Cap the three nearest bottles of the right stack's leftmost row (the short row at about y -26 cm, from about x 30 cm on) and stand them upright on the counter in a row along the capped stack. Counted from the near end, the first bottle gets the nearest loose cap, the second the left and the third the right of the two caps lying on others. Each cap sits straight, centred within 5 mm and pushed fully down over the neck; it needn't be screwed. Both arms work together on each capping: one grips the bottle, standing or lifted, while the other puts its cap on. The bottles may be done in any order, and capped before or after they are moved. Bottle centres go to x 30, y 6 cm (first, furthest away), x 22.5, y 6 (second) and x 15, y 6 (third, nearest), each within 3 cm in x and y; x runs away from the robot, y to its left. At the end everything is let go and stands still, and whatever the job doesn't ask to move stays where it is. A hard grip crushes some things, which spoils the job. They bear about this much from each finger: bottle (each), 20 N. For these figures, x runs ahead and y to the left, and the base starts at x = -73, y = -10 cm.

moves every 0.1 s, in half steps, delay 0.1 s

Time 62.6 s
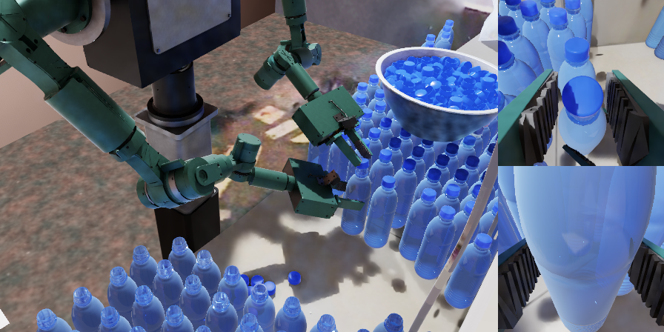C539 R567692460593534513514499401057e465631398 L567665461558551437426500432031e544651570 E500545

L503504498509500509490
L503506498516500516490
L504504495520500518490
L504502495521500519490
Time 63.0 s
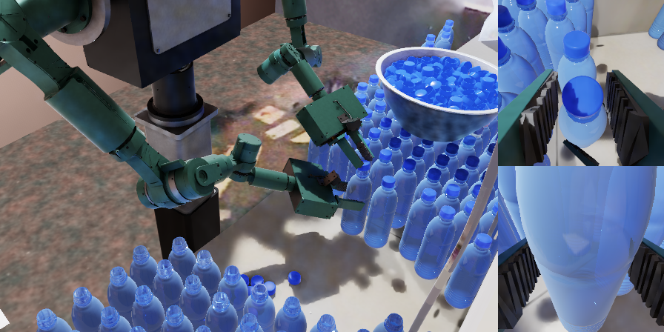C539 R567692460593534513514499401057e465632398 L567666460554560441426500432031e545651564 E500545

L504502495519500521490
L504502495518500519490
L502504496511500509490
L500506500
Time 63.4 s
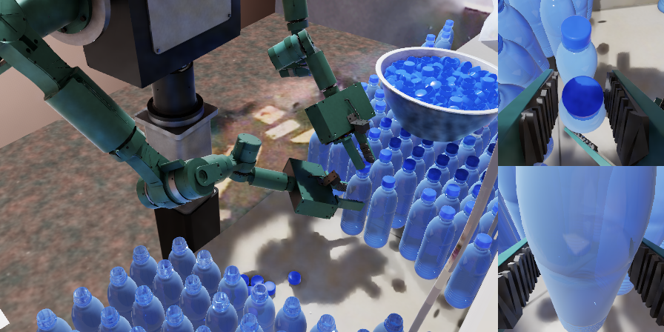C539 R567692460593534513514499401057e465632398 L568666460545574450426499432031e545650554 E500545

L498508501
L498508501
L498508501
L500506503
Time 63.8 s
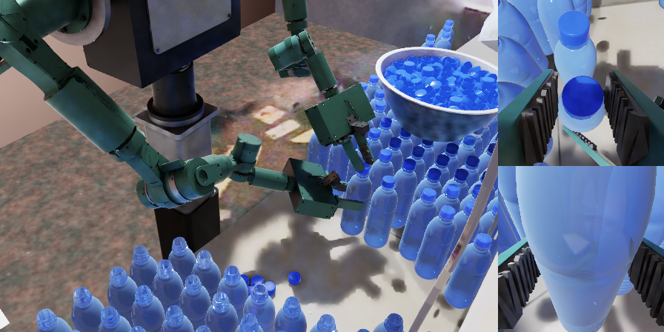C539 R567692460593534513514499401057e465632398 L568667459545575451426500432031e545649553 E500545

L500506503
L498508501
L498508501
L498506501e510500503
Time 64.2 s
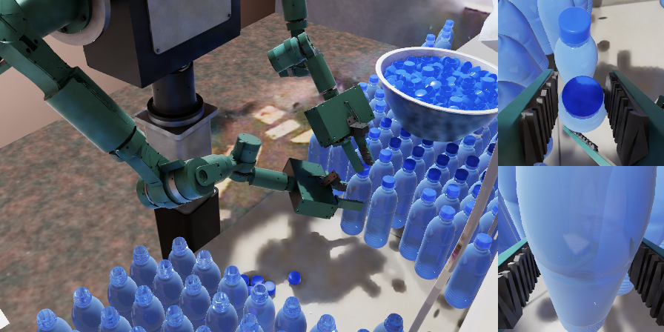C539 R567692460593534513514499401057e465632398 L568668460545574450426500432031e545650554 E500545

Le510498500
hold
hold
hold
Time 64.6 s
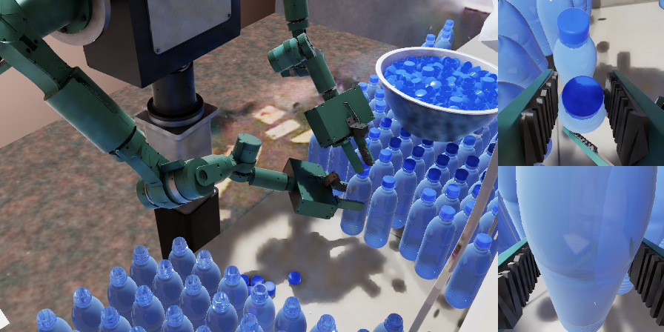C539 R567692460593534513514499401057e465632398 L568668459545574450426500433031e546649554 E500545

R500500500500500500519 L500502503501500502520
R500500500500500500519 L498500501501500502520
R492494496501502504511 L498492504500500500513
R483488493500502507500 L496484505
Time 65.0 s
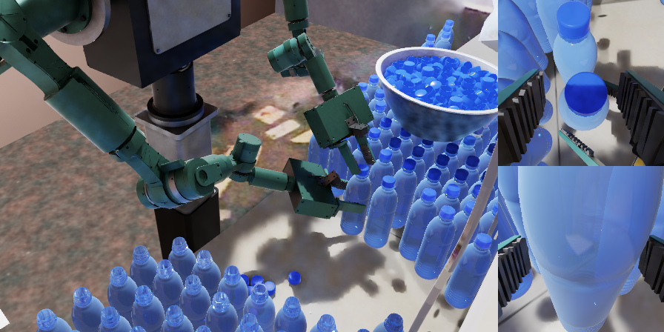C539 R566692460593535513515499401075e465632398 L567669460545575451426500432049e546649554 E500545

R487490495 L496488505
R486492490500504507500 L496488505
R481488491500504510500 L495484506
R488492494499502506500e491508487 L495488503
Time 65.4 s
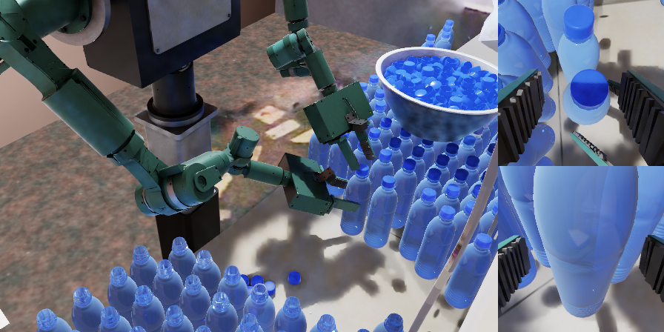C539 R562690460591540512513499401075e465631393 L567666462545575451427500432050e546649554 E500545

R487492492499504506500e489508488 L495488506
R480490489501504509500 L491484509
R487492492502502506500 L495488506
R487490492499502506495 L495490506
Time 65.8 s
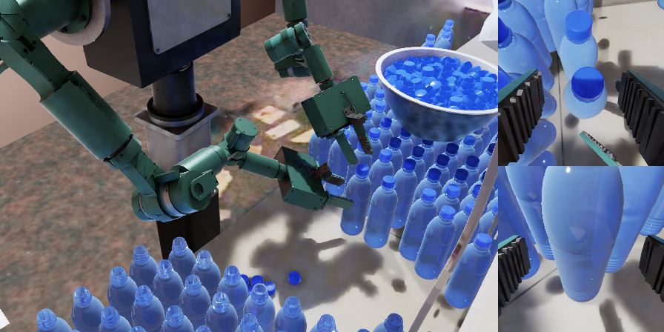C539 R559687459589544510512500401075e464632390 L566664463545575451427500432050e545649553 E500545

R481486491499504508495 L493486507
R487490492499504506500 L493490505
R485492493499502506495 L493488507
R481488491500504507495 L492486510
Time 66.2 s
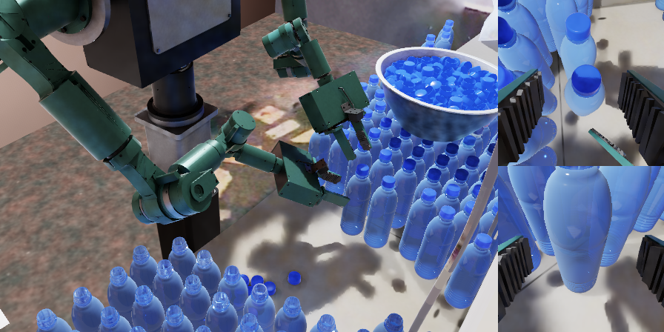C539 R556685457587548508509499400070e465631388 L564661464545575451427500432050e544649552 E500545

R488490494502502506495 L493490507
R485492493500502507495 L493490507
R480488489499504508495 L492488510e505498494
R488490494499504506495 L493492507e507498495
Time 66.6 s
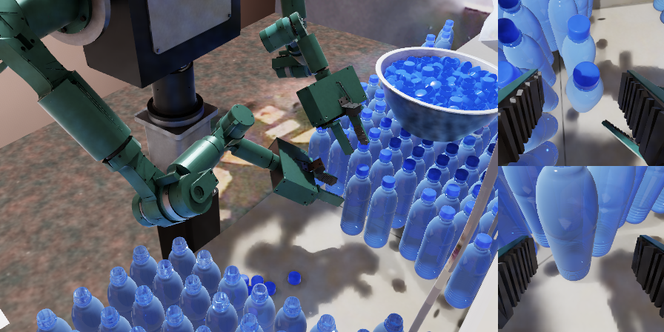C539 R553684455585552506508499400065e465630386 L563659466545575451427500432050e543649551 E500545

R498498497501502502495 L498496501
R499500498500500500495
hold
hold
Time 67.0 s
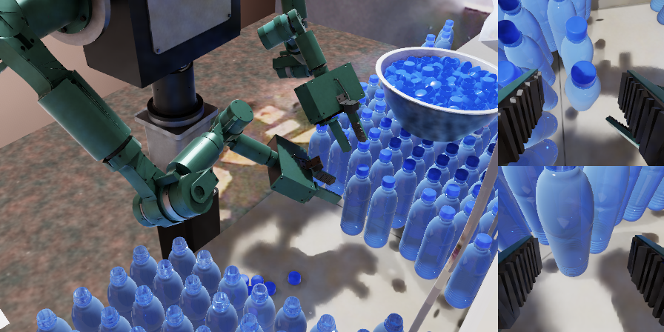C539 R551682455584554505506499400059e466630385 L562657466545574451426500433050e544649551 E500545

hold
R503504483500502503500e499500491
R508512438500510510500e495500469
R513516379498520518500e487498440
R514512329498526526500e479494415
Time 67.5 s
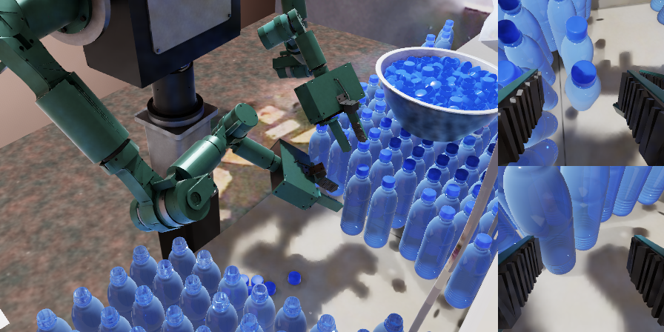C539 R552684446581559501501499400058e465629380 L562658466545575451426500433050e544649551 E500545

R511496297501528526500e470488394
R508474282503526522500e463480384
R504448280504524517500e456470382
R498424291504518512500e454464388
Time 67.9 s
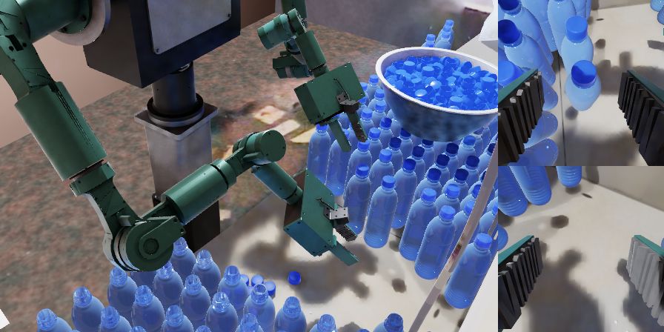C539 R554681404568572487483499401058e458626360 L562658466545575451426500433050e544649551 E500545

R493408316503512508500e453460401
R491408348501508502500e457460418
R490420388e465466436
R493450434500502497500e478478462
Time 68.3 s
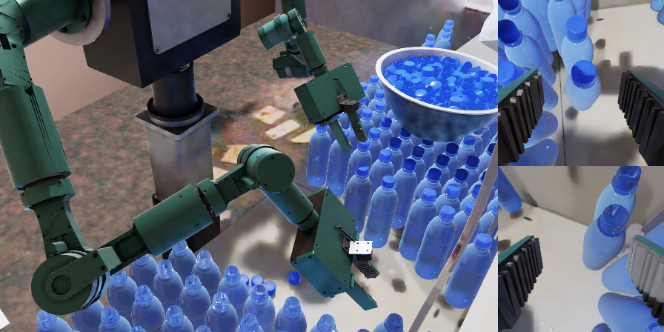C539 R553663368564575483475499403058e450619341 L562658466545575451426500433050e544649551 E500545

R497480475e490492485
R499498496
hold
hold
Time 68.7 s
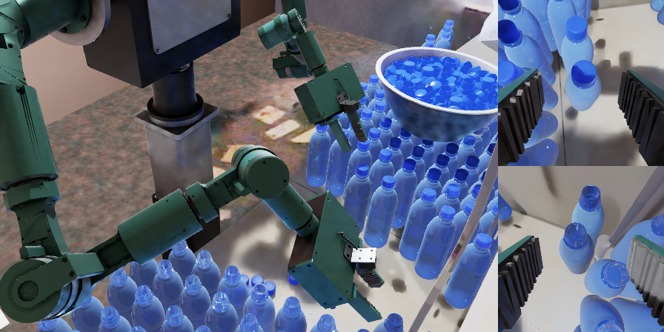C539 R552658362565574482474499403058e447616337 L562658466545575451426500433050e544649551 E500545

hold
L494502492500502500500e499500498
L475508468499510498500e499498488
L450518440499518498500e499496481
L426526415499526498500e497492468
L404534399499534498500e497488461
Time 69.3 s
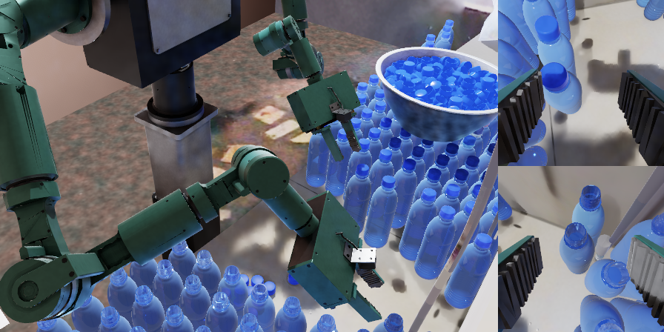C539 R552658362565574482474499403058e447616337 L555660458541574447420501440050e544648547 E500545

L387546391499538498500e498486455
L374556390499540498500e494482450
L367566398500542500500e493480449
L369574411501540502500e492476447
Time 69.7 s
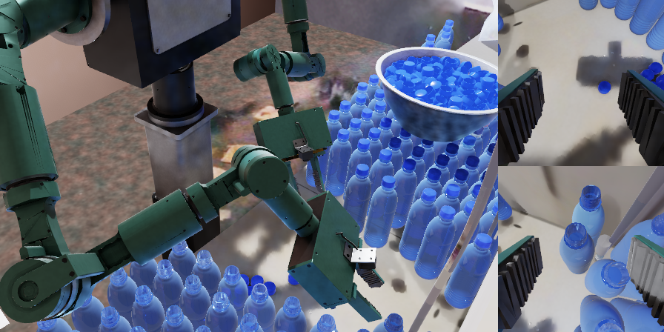C539 R552658362565574482474499403058e447616337 L530671435525573437407501465050e542644538 E500545

L380578423501536502500e492474447
L395578434501532502500e490472448
L417576444503528500500e489472449
L438568453503522500500e488472455
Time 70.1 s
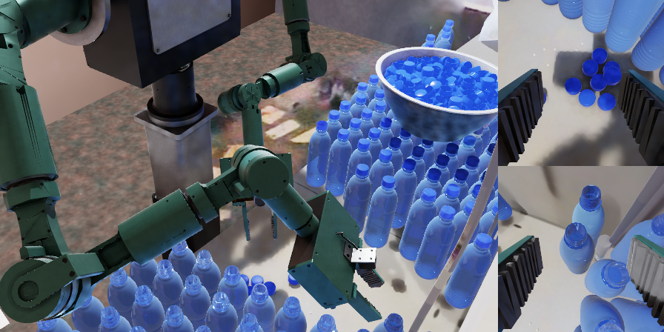C539 R552658362565574482474499403058e447616337 L506688419507575434401501489050e541639527 E500545

L457556459500518500500e490474461
L472546463498514501500e491478467
L484536470498510501500e492482474
L492522479500506500500e493486480
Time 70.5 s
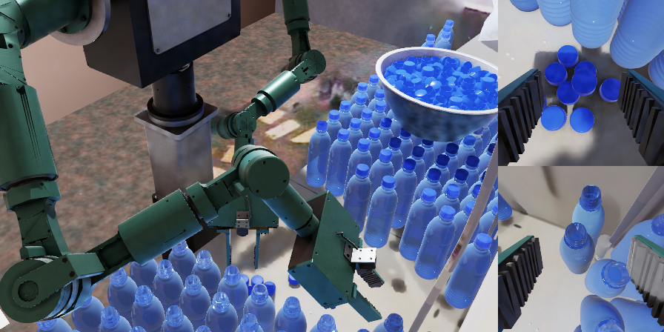C539 R552658362565574482474499403058e447616337 L498700411499575434400500502050e538634519 E500545

L498512487e496492488
L498504494e499498496
hold
hold
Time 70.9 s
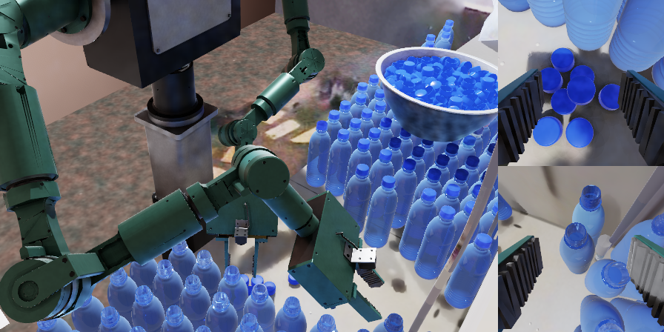C539 R552658362565574482474499403058e447616337 L498702409498575434400500503050e537632517 E500545

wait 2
R508504501500500500495
R520510501498500501495
R523512501500500500494
R523512501500500500494
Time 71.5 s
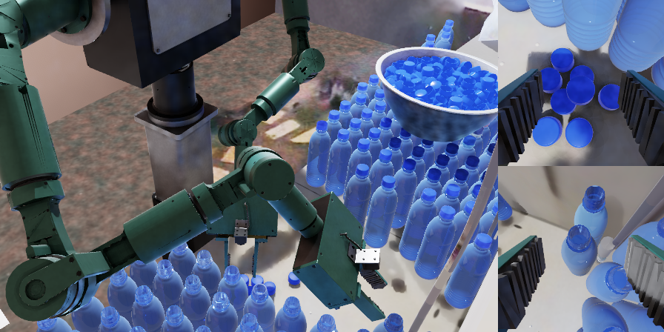C539 R555659362564574483475499403053e449617338 L498702409498575434400500503050e537632516 E500545

R522516499500500500494 Le511494492
R520516501500500500494 Le513492491
R519518499500500500494 L501508492
R517518500 L501516487
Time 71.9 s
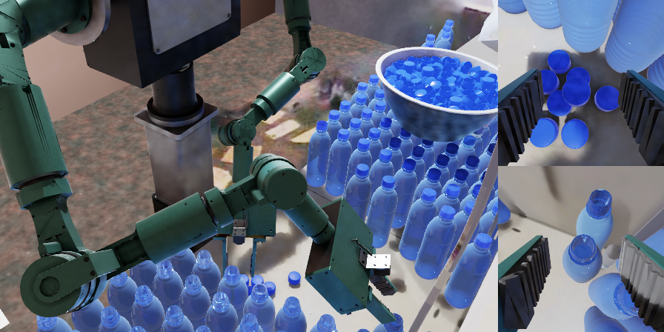C539 R559662362564575483475499403046e451618341 L497702408498575433400500503050e538631515 E500545

R517520500 L499518488
R514522500 L496520491
R513522498 L500522493
R512524499 L498522494e493492490
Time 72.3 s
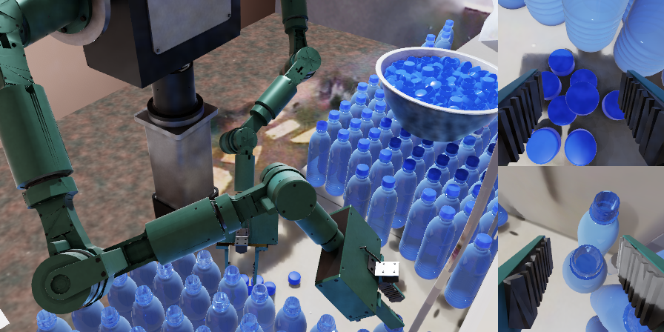C539 R563666362565574483475499403043e452619343 L498706406498575434400500503050e535630514 E500545

R507520500 L499518496500502500495e499492488
R501516502 L500512497500502500495
R500514500500500500495 L502512499500500500494
R500516500500500500495 L500512500
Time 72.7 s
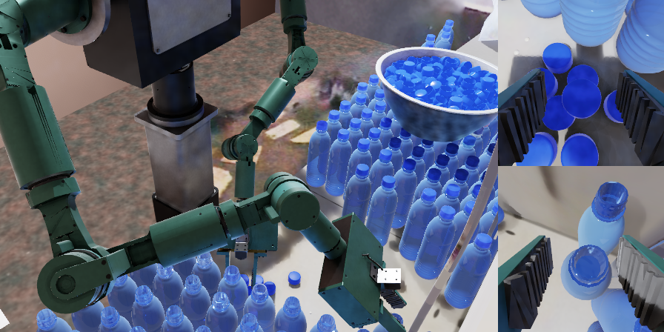C539 R564670362565574483475499403042e452620344 L498710405497575434400500504045e533630513 E500545

R500508500500500500494 L500508500500500500494
R500502500500500500494 L500502500500498500494
R500500500500500500494 L502500499498500501494
R500502500500500500494 L500500500498500501494
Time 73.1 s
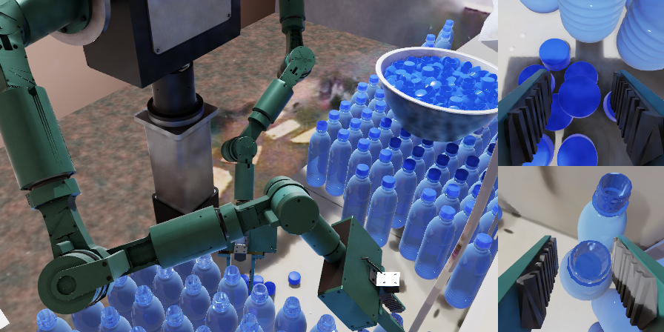C539 R564671362565574483475499403035e452620345 L497711405497575434400500504038e532630513 E500545

R500502500500500500494 L502500499500500500494
R499500498500500500494 L502500499500500500494
R500500500500500500494 L502500499500500500494
R500500500500500500494 L500500500500500500494
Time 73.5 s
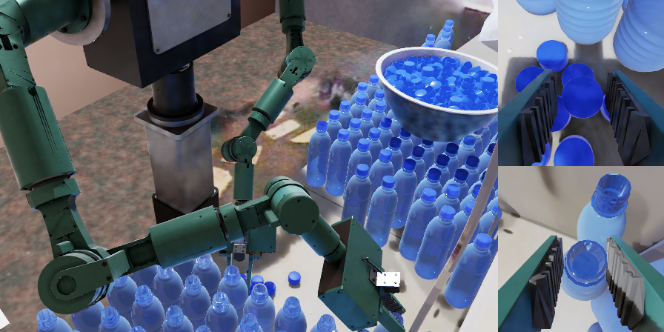C539 R564671361565574482475499403027e452620345 L497711405497574433400499504032e532630513 E500545

L500500500500500500495
L500500500500500500495
L500502500500500500507
hold
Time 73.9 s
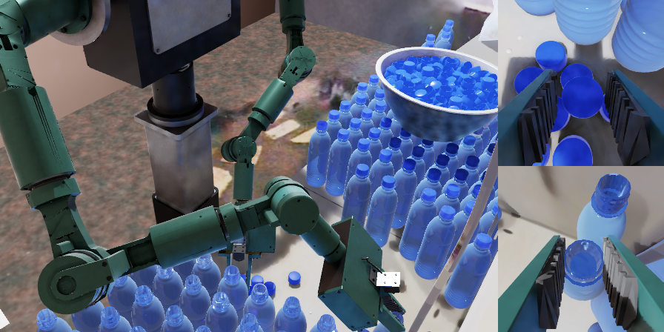C539 R564671361565574482475499403024e452620345 L496710405497574433400499505032e532629513 E500545

hold
hold
R500502500500500500495
R500502500500500500495
R500500500500500500495
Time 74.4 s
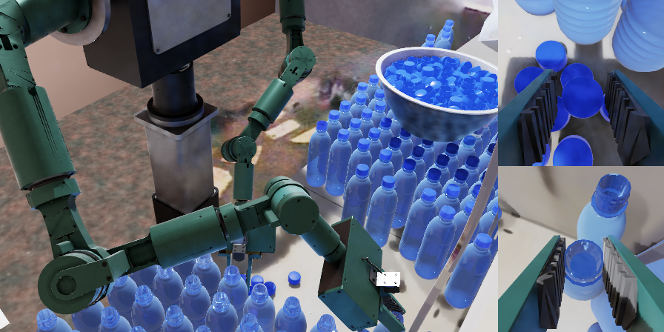C539 R564671361565574482475499403024e452620345 L496711405497574433400500505032e532629513 E500545

R500500500500500500507
hold
hold
hold
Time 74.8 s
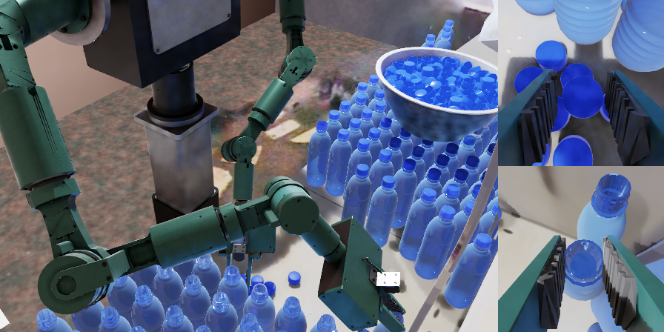C539 R564671361565574482475499403024e452620345 L496711405497574433400500505032e532629513 E500545

R500494500 L500492500
R500486500 L500484500
R501480502 L502478499e525488487
R501478502 L503474500e527486486
R502476503 L504472499
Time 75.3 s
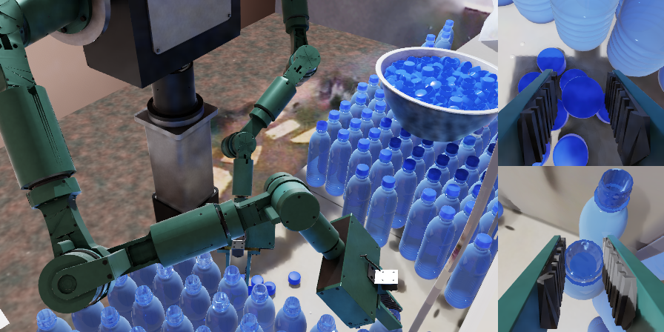C539 R563670362563575483475499403024e453620344 L496707405496574433400499505032e535628512 E500545

R503476505 L503474500
R505476507 L502474499
R504476509 L502474499
R505476511 L502474499
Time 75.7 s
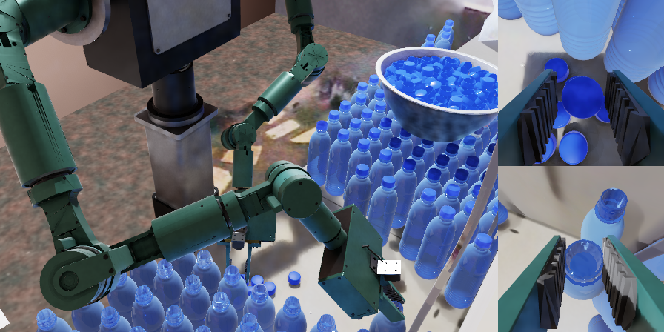C539 R563666363563575483475499403024e454618344 L496701405496574433400499504032e539627511 E500545

R505478511 L503474500
R504484509 L502484499
R502490506 L502496499e508490490
R502492503 Le506490491
